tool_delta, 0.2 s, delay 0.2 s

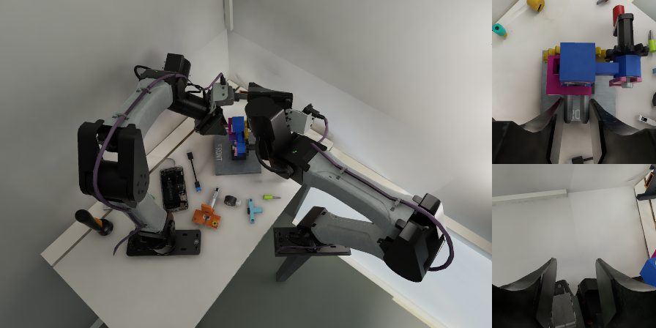R 25 562 491, 4 23 97, 0 97 -23, 43. L -55 686 480, 82 57 4, 4 0 -100, 27. Camera 837, 1 88 47, 100 -1 0

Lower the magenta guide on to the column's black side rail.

R500500500500500500500 L491500505501500499487
